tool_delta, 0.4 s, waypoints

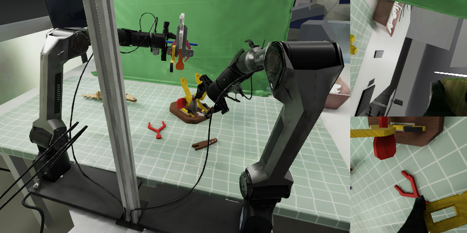R 99 386 684, -40 81 42, 50 58 -64, 64. L 29 232 906, 98 15 16, 10 -96 27, 24. Camera 531, 0 54 84, 100 0 0

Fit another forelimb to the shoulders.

R494445445533484519459 L500500500500500500476
